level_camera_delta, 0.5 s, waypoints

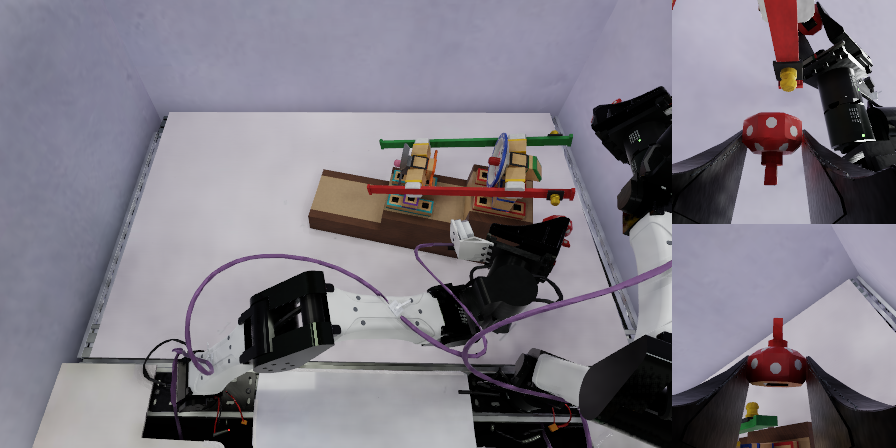R 461 506 507, 24 15 96, 77 57 -28, 42. L 341 568 319, 51 -4 86, -18 -98 6, 42. Camera 836, -2 86 51, 100 2 0

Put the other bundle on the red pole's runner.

R475530535512487549458 L498502516499499501458
